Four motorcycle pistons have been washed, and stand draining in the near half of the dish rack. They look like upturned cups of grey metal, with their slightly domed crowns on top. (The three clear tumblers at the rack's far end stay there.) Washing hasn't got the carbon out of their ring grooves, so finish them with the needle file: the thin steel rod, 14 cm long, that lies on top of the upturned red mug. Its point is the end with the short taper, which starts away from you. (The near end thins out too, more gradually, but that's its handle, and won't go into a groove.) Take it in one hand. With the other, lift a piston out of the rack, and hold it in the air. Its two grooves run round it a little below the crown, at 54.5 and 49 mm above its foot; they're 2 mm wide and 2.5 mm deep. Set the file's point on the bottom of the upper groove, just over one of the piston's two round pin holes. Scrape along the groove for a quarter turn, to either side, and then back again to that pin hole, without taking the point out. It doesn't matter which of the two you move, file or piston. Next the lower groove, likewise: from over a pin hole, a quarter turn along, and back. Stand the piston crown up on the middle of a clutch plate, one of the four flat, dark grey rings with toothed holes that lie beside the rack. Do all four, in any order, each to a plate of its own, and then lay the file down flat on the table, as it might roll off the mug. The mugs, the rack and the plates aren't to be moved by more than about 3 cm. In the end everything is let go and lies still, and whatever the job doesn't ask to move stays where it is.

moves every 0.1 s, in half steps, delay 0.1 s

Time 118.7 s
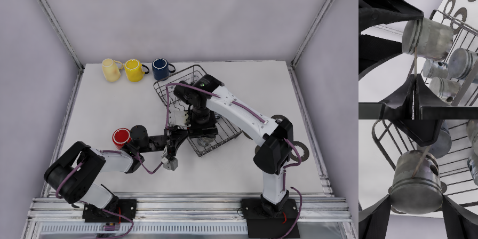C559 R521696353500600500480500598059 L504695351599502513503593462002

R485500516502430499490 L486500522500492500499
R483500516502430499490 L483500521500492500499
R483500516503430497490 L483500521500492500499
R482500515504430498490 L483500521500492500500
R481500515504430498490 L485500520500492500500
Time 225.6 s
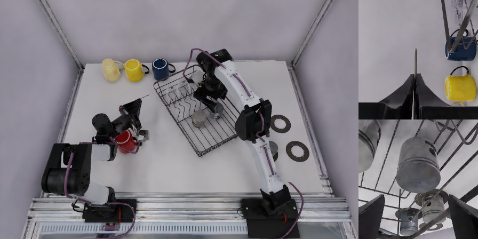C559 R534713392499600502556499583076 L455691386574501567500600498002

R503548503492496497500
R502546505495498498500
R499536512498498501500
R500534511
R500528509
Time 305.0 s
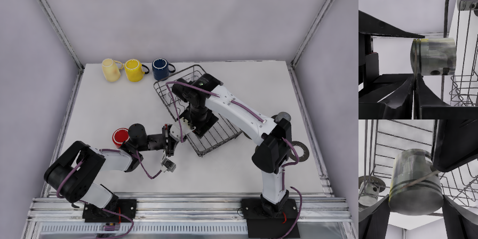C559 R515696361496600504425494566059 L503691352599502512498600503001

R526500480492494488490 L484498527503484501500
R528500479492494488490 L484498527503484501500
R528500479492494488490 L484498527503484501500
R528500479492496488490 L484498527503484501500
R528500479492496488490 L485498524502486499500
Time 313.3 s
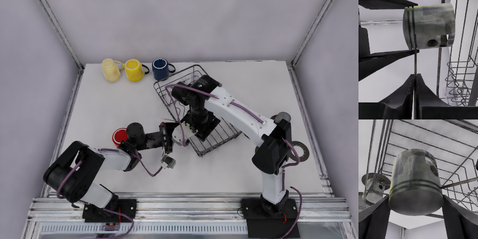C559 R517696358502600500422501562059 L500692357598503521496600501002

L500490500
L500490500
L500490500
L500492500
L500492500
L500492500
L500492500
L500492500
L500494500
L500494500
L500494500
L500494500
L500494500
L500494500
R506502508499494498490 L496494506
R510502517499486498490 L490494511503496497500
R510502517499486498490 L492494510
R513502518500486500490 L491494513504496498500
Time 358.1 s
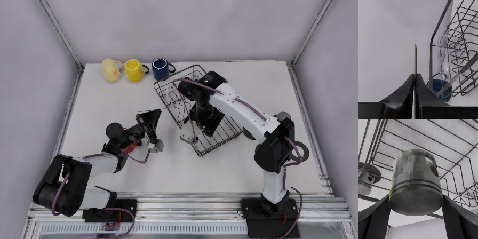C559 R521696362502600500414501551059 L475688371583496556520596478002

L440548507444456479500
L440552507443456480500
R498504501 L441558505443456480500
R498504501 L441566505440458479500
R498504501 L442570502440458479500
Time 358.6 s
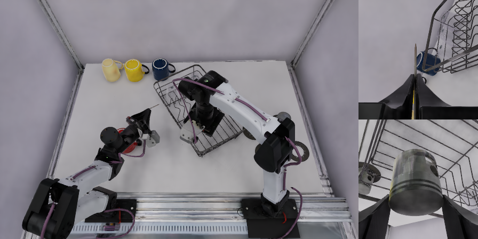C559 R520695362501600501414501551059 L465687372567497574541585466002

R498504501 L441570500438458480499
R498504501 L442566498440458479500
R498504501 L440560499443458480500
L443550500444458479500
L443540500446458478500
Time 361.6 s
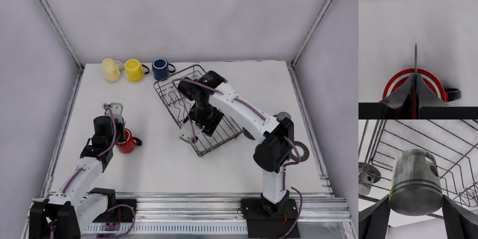C559 R520696362502600500414501551059 L433715367509554584599499489002

L497518497494500501499
L496520495492500501499
L495520494492500501499
L495516494494500501499
L496512495
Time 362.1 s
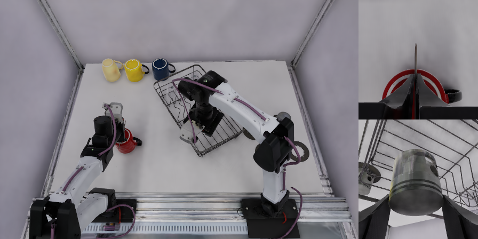C559 R520696362502600500414501551059 L433716367509555583599499490002

L500508496
L500506496
L500506496
L500506496
L500506496
L500506496
L500506496
L500506496
L500506496
L500506496
L500506496
L501506497
L500506496
L500506496
L501506497
L500506496
L501506497
L501506497498500501521
L501506497498500501521
L500506496497500499518
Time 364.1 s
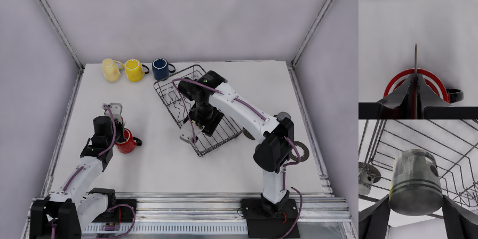C559 R520696362502600500414501551059 L432716367509555583599499490012

L500506496
L500506496
L502506495
L502506495
L500486496
L500468496
L501456487506500499522
L497444484519500498522
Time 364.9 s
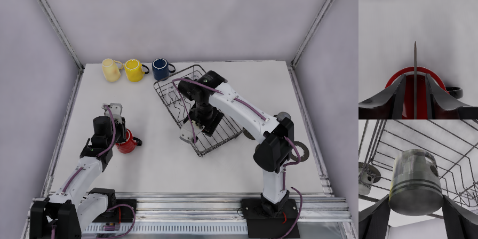C559 R520696362502600500414501551059 L433716366510556582599498489025

L494438483534498498537
L495438489542498496523
L493438499545496497516
L495438513539496498500
L494426516547496496522
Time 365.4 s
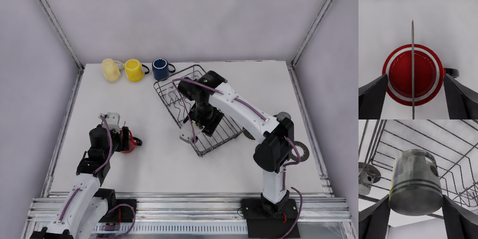C559 R520696362502600500414501551059 L433715358511550586599498488065

L492414512557496496522
L492420512553496496515
L493418519547496496500
L496416530536496497500
L495430528528496498500
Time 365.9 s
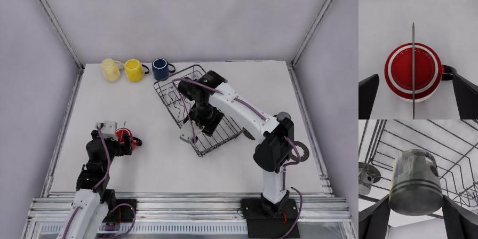C559 R520696362502600500414501551059 L432713355512537592599498488086

L494432527528496498500
L495430528528496498500
L494432527528496498500
L495438522523496498500
L496448520520496500500
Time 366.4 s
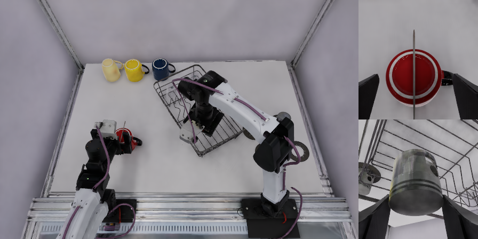C559 R520696362502600500414501551059 L432710357512533594599498488086

L498458514515496500500
L497472508509498500500
L499490503
hold
L501506497
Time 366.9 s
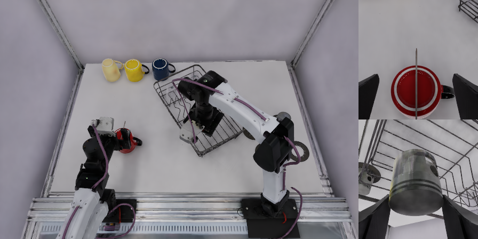C559 R520696362502600500414501551059 L432704359511525596599499489086

L501506497
L501506497
L501506497
L501506497
L501506497
L501506497
L501506497
L499506498
L499506498
L499504498
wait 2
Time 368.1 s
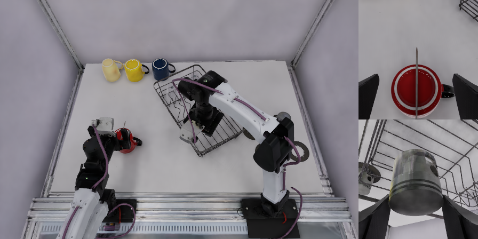C559 R520696362502600500414501551059 L432704359511526596599499489086

hold
hold
L503516516500500500462
L503530531500500500462
L503528531502500499473
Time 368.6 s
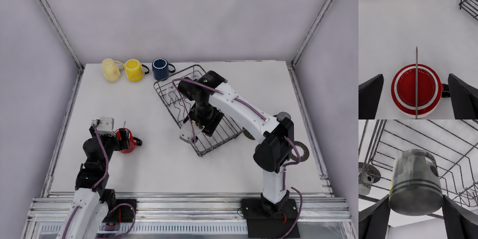C559 R520696362502600500414501551059 L432705360511527596599499489063

L501534530504500498468
L503524525508500499470
L503516527513500499479
L503514521513500499500
L500520511509500500500
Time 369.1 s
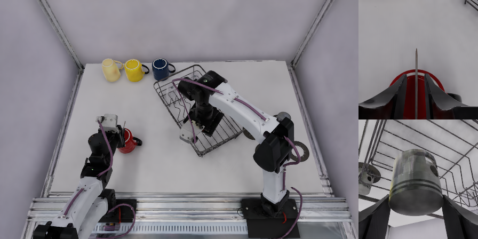C559 R520696362502600500414501551059 L432712365511530595599499489019

L500514504509500500500
L499506503511500500500
L501508502508500499500
L499518498
L500522496
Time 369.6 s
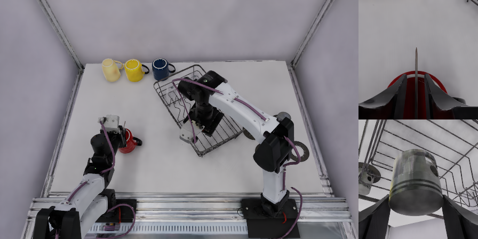C559 R520696362502600500414501551059 L432715366511529595599499489019

L500518496
L499518494
L500518491
L500518491
L500518489
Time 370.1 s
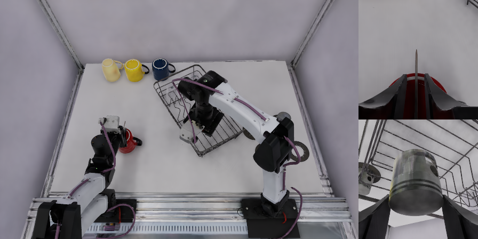C559 R520696362502600500414501551059 L432716367511526596599499489019

L500518489
L499518492
L500518491
L499518494
L499514494
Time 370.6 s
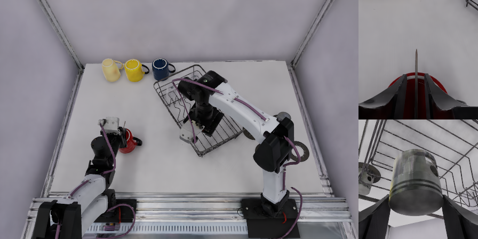C559 R520696362502600500414501551059 L432716367511524596599499489019

L499514494
L500512496
L500512496
L499516494494500501500
L500512496
L500512496
L500512496
L500508496
L500510496
L500510496
L498512495
L498508496
L500508496
L501508497
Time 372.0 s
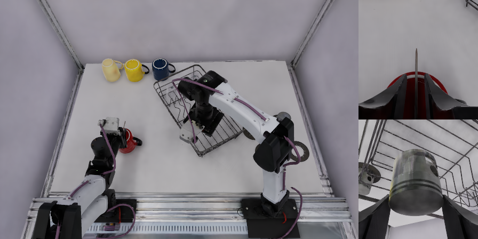C559 R520696362502600500414501551059 L432716366511524596599499489019

L501508497
L499508498
L499508498497500499481
L499506498498500501481
L499506498498500501490
L499506498
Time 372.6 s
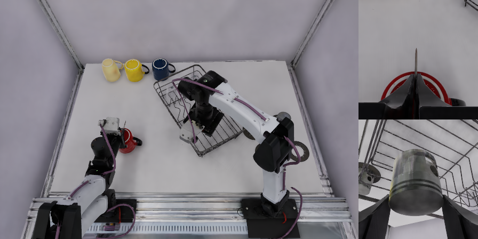C559 R520696362502600500414501551059 L433716366512524596599499488001

L499506498
L499506498
L499488498
L499472498497502503500
L499442498499504513500
L501420502500506524500
L501394506506508532500
L500396515513506525499
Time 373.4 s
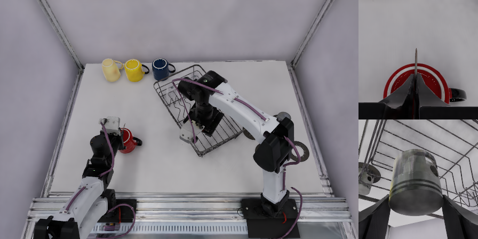C559 R520696362502600500414501551059 L432715363512533594599503486002

L511390524531512525500
L524394529544518529500
L539390533556526532499
L550386537566532529500
L550386539571532527500
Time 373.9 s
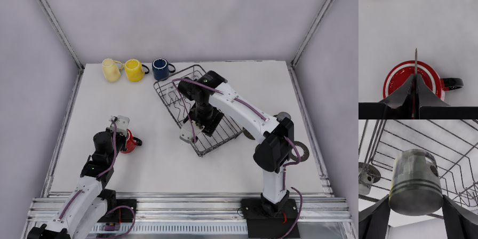C559 R520696362502600500414501551059 L437713362518538591594521473002

L554378542577534525500
L559368544581536523499
L547366540574528513500
L551362536576530512499
L537360534569520502500
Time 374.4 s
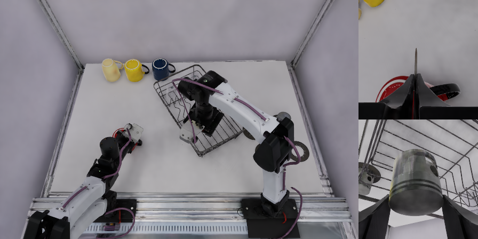C559 R520696362502600500414501551059 L444714363530529591581542460002

L547362531570526505499
L557362529574532508499
L567366527576538514499
L571364525580542517500
L555364524573532506499
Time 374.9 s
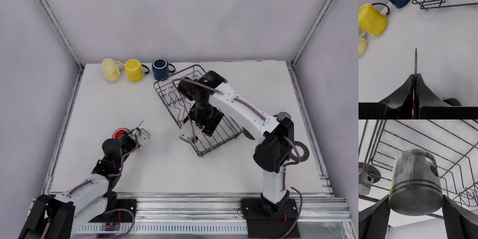C559 R520696362502600500414501551059 L451712365542521588568557454002

L556360521575532506500
L544354520571524497499
L552362518571530503499
L558366516573534506499
L566366516577540511499
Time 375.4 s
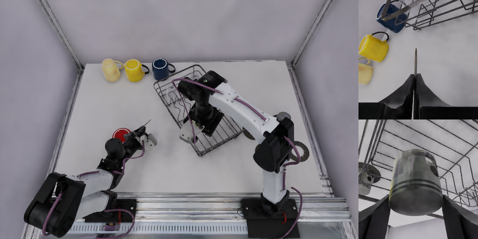C559 R520696362502600500414501551059 L457711367555515582553569452002

L555366515570532505500
L541358517566522496499
L529352520562514487499
L522358521557510485499
L536364521560518493499
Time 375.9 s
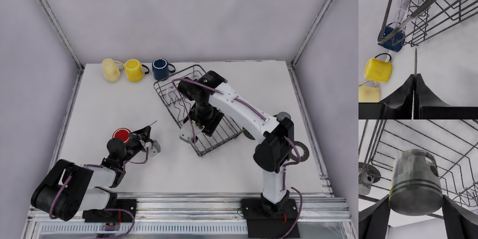C559 R520696362502600500414501551059 L463710366564513575540578452002

L551368521566528501500
R504500500500502500490 L562376520570536510500
R508500499500506500490 L567392512568540515499
R511500500500508500490 L567396507569540517499
R514500498501510502490 L568398504572542518500
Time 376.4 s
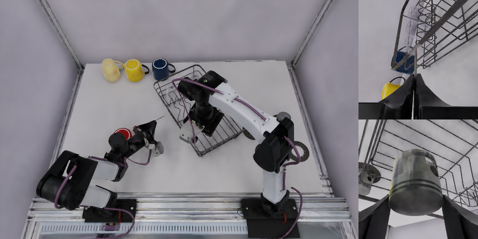C559 R520696362502600500414501552059 L470705369575507565526588461002

R516498497501512502490 L568404504570542519499
R519498498500514500490 L565410503568542520499
R523496496501514502490 L570420495564542520499
R524494496501514502490 L573430487558542518500
R524494496501514502490 L576442468546540510499
